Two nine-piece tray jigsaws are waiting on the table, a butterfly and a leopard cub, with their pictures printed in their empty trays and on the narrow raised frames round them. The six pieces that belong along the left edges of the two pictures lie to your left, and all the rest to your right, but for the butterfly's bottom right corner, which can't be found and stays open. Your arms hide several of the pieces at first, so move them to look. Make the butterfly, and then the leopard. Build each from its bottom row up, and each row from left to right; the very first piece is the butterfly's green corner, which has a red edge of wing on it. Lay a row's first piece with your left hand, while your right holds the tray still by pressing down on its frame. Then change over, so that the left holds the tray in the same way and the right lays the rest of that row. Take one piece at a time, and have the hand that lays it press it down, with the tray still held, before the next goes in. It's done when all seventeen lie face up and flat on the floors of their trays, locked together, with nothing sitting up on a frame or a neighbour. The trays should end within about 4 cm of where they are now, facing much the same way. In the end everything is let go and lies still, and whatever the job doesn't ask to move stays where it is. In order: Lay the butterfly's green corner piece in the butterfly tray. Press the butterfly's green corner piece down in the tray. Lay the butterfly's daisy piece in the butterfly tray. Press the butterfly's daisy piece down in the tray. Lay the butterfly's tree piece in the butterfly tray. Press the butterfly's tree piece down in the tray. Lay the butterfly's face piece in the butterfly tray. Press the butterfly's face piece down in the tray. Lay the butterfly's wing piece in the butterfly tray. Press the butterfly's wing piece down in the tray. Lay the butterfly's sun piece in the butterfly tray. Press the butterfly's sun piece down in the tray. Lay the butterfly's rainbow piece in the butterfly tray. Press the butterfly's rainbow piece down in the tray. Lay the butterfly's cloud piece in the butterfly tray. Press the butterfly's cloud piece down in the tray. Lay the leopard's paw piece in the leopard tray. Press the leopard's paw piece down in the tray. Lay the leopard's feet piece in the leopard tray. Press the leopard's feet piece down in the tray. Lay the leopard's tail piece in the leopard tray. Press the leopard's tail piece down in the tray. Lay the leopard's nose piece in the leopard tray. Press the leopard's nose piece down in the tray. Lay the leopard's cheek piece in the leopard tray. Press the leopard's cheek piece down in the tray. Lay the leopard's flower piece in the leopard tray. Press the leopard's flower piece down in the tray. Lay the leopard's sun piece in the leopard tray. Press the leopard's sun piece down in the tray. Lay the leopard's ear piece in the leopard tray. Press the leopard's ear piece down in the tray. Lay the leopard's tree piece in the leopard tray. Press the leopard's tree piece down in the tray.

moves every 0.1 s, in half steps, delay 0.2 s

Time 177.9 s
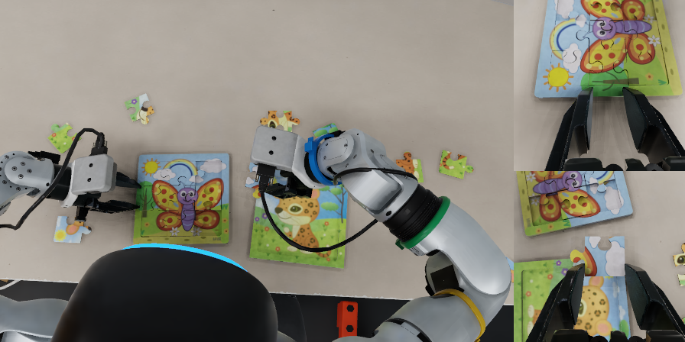C572 R502663299443581508517502599039e556622261 L455669293574567501501500400029e411611258

R457510513502490498500 L493514489493498505500
R461514513504488498500 L493514489493498505500
R459512509504486500500 L493514489495498505500
R467510510504488500500 L493514489493498505500
R473508507504490500500 L493514489493498505500
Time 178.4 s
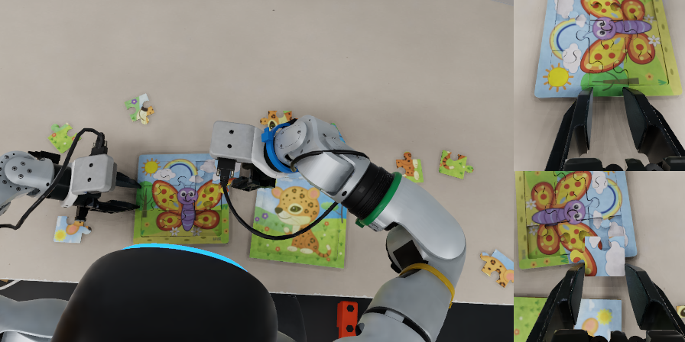C572 R490665301443582502508503600039e547623269 L455669293574567501501500400029e411611258

R477504507504492500500 L493516489493498505500
R481502506506492499500 L493516489493498505500
R481502506504492501500 L493514489493498505500
R480504504504490501500 L493514489493500505500
R478504505504490500500 L493514489493498505500
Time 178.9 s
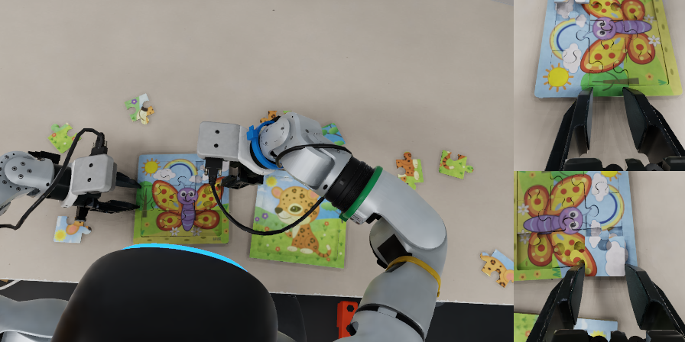C572 R486668302443582500504503600039e543625271 L455669293574567501501500400029e411611258

R482502504506490499500 L493514489493498505500
R486498504504494500500 L493514489493498505500
R492496501504496500500 L493514489493498505500
R490494499 L493514489493498505500
R492492501504496501500 L493516489493498505500
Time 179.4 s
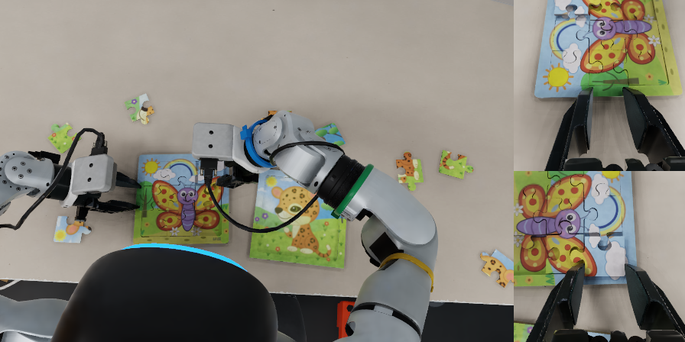C572 R484670303443582498501503600039e541625272 L455669293574567501501500400029e411611258

R492492501504496501500 L493516489493498505500
R490492501504496501500 L493514489493498505500
R492494501 L493514489493498505500
R494494501 L493514489493498505500
R498496500 L493516489493498505500
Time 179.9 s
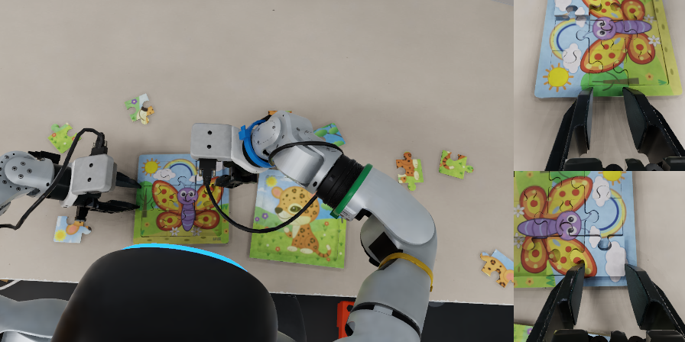C572 R484669303443582498500502600039e541625272 L455669293574567501501500400029e411611258

L493516489493498505500
L493514489493498505500
L493514489493498505500
L493514489493498505500
R500502500500498500500 L493514489493498505500
R500504498 L493514489493498505500
R500504498 L493514489493498505500
R500504498 L493516489493498505500
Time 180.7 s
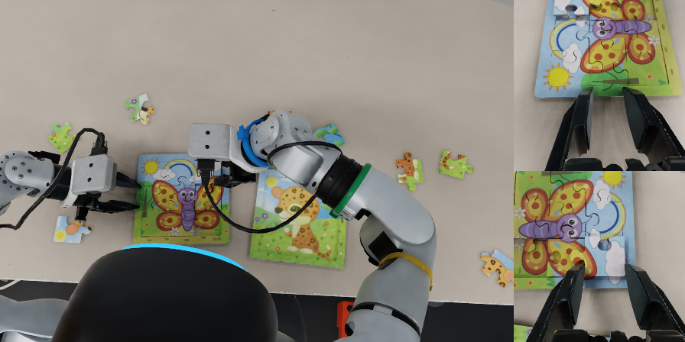C572 R483669303442582499499501600039e540625272 L455669293574567501501500400029e411611258

R500506498 L493516489493498505500
R502506498 L493514489493498505500
R502504498 L493514489493498505500
R501504496 L493514489493498505500
R502504498 L493516489493498505500
L493514489493498505500
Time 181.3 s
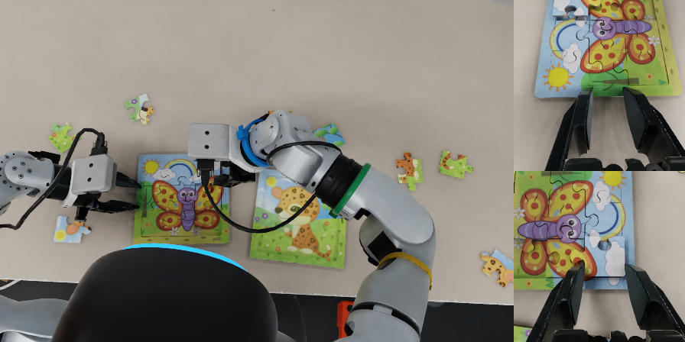C572 R483669303442582498498501600039e540625272 L455669293574567501501500400029e411611258

L493514489493498505500
L493514489493498505500
L493514489493498505500
L493516489493498505500
L493516489493498505500
R500500500500498500514 L493514489493498505500
R500500500500498500510 L493514489493498505500
R500500500500500500505 L493514489493498505500
L493514489493498505500
L493514489493498505500
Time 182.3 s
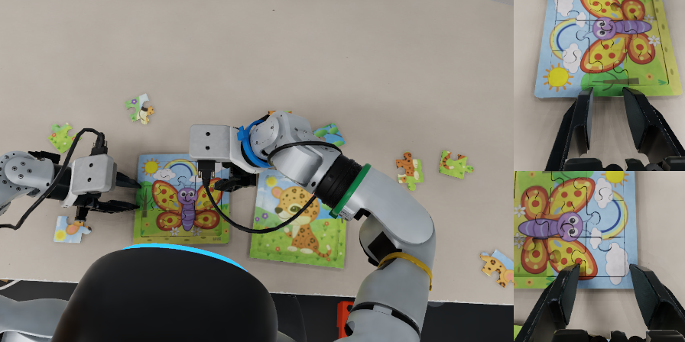C572 R483669303443582498498501600050e540625272 L455669293574567501501500400029e411611258

L493516489493498505500
R498488500 L493516489493498505500
R498480500 L493514489493498505500
R490482501502500500467 L493514489493498505500
R478492501500500502467 L493514489493498505500
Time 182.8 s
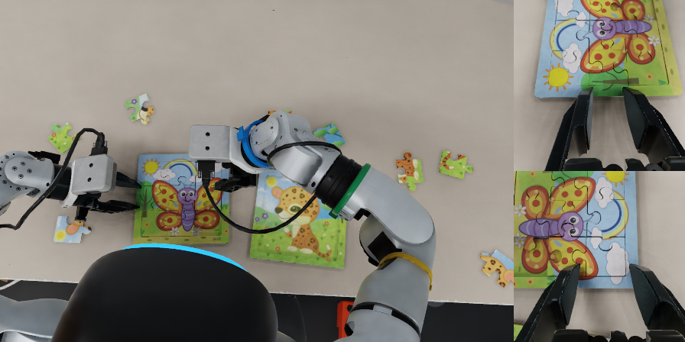C572 R483669303443582498498501600049e540625272 L455669293574567501501500400029e411611258

R478502499500500502480 L493516489493498505500
R484506502 L493514489493498505500
R495510505 L493514489493498505500
R498512502 L493514489493498505500
R502516500 L493516489493498505500
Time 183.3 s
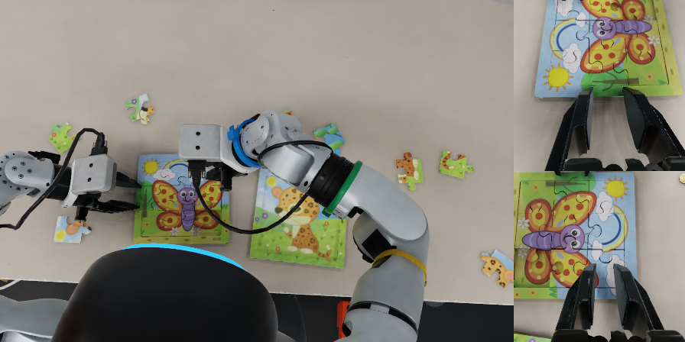C572 R480668302442582498497501600017e538625273 L455669293574567501501500400029e411611258

R506518497498500496500 L493514489493498505500
R506514499 L493514489493498505500
R506514497 L493514489493498505500
R510516497498502496500 L493514489493498505500
R511518495497502494500 L493516489493498505500
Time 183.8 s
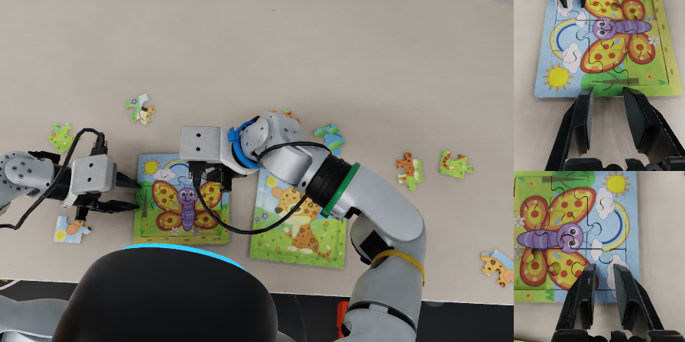C572 R480670302442582497497501600017e538626273 L455669293574567501501500400029e411611258

R513520494495504495500 L493516489493498505500
R513520494495504493500 L493514489493498505500
R511518495495504495500 L493514489493500505500
R511518495495504495500 L493514489493498505500
R511518495495504495500 L493514489495498505500
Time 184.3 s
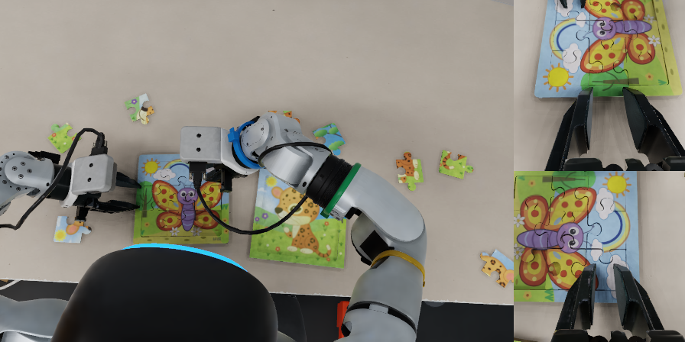C572 R480670302442581497497501600017e538626273 L455669293574567501501500400029e411611258

R511518495495504495500 L493514489495498505500
R511518495495504495500 L493514489493498505500
R511518495495504495500 L493516489493498505500
R511518495495504495500 L493516489493498505500
R511518495495504495500 L493516489493498505500
R511518495495504495500 L493514489493500505500
R511518495495504495500 L493514489493500505500
R511518495495504495500 L493514489493498505500
R511518495495504495500 L493514489493498505500
R501504496498502496500 L493514489493498505500
R492488497500500500500 L493514489493498505500
R494476497 L493514489493498505500
R496466497500502504500 L493514489493498505500
R521454491501504508500 L500502498496500502500
R544452484499506512500 L505488509500500500500
R536464485499504510500 L505488509
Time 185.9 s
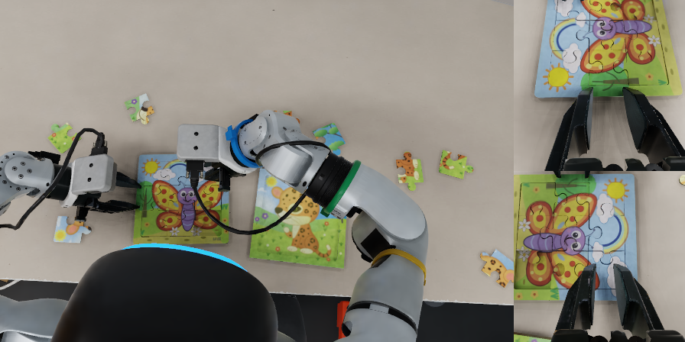C572 R480667302443582498498501600017e539624273 L455669293574567501501500400029e411611258

R536470479499500510540 L503484508502496500500
R548472478499500510540 L503476506502494500500
R570470475501502510540 L505470505502492500500
R544472479501500510532 L506476503502494498500
R544478479501500510520 L495474511502488500500
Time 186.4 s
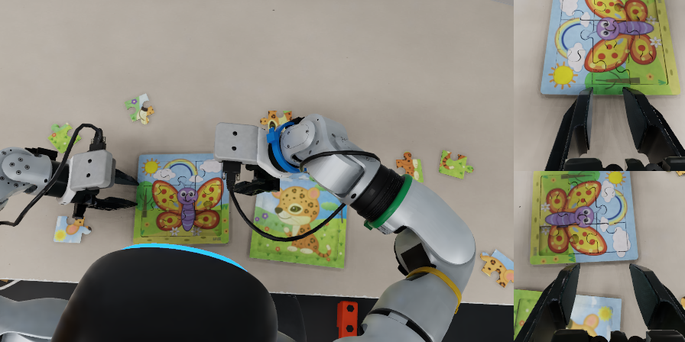C572 R493661299438579501503501600056e551622267 L455667294572569502504499400029e411609258

R552484478501500510508 L482470518502480502500
R573488475501502510500 L472464522501474506500
R544488482501500510500 L486474516500480502500
R544488484503500510500 L477484523500480502520
R552490482503500510500 L463492531500478502520
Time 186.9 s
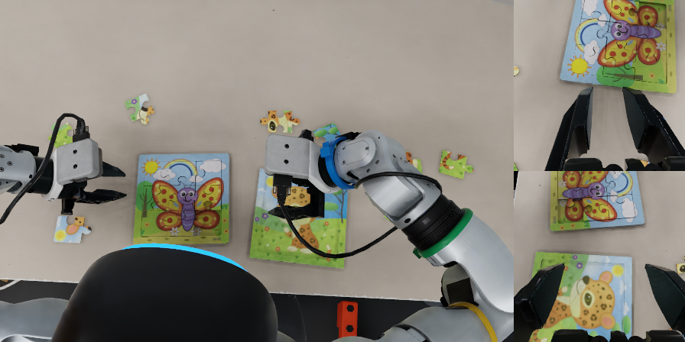C572 R507658294435576502505501600081e561620255 L451662296569571511517499401029e410603255

R576494477501504510500 L444494539499472506511
R547490486503502510500 L457494529499480506500
R549490490503502510500 L456494532499480506500
R559492485503502510500 L452492536501478506500
R580496480501506510500 L441494544501472506500
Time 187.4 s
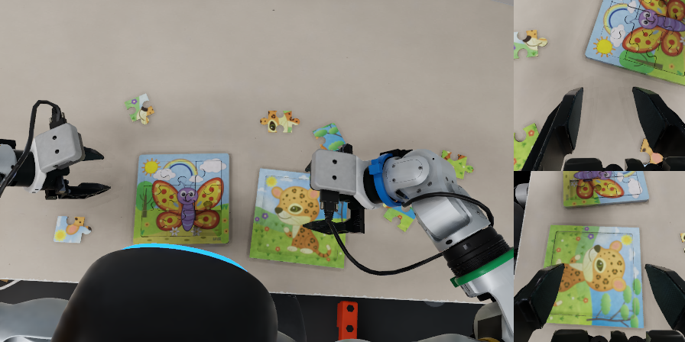C572 R518657289431572503506501600081e566617245 L443662301564574520532498405048e410602255

R553492487503502508500 L461494531500480504500
R547490492505504509500 L454494534500476504500
R547492490503504510500 L448492539499474504500
R555494487501506508500 L441492544499472506500
R535492494503504506500 L463494529500482504500
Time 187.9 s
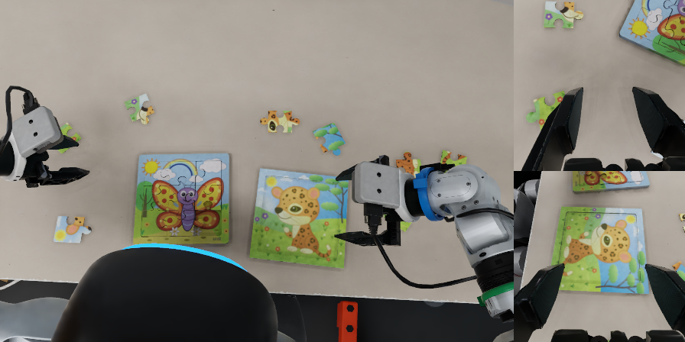C572 R530657285427568505507501600081e568615239 L433662308556578529547498412048e410603255

R524494497502504504500 L468502522500482504500
R516496498500504504500 L474508521499482504500
R516498498500504504500 L471510524499480504500
R516498498500504504500 L474506521500482504500
R512498499 L478504517500486504500
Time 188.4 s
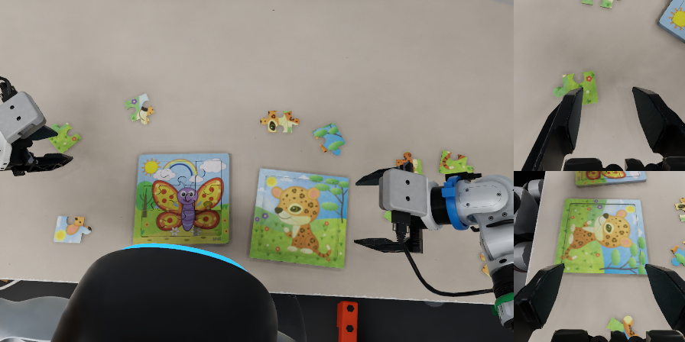C572 R536657284425565506509500600081e568615236 L425663313549580534560498420048e411605257

R510498499 L486500514502490502500
R506498499 L490502513500490502500
R506498499 L489504511500490502500
R504500500 L489508511500488502500
R504500500 L487508512500488502500
